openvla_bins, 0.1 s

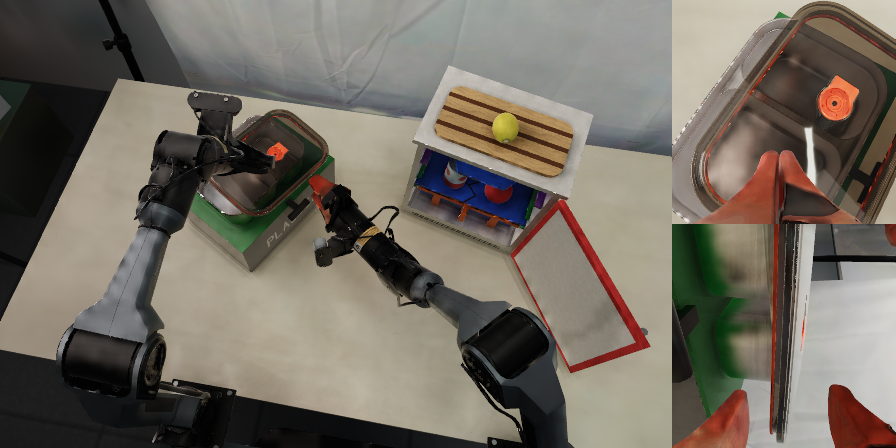R -34 -64 902, -65 -66 38, -4 -47 -88, 44. L -174 -120 830, 9 -15 98, 99 15 -6, 0. Camera 970, 0 -43 -90

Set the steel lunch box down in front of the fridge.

124 132 126 127 130 129 113 128 128 128 128 128 128 0
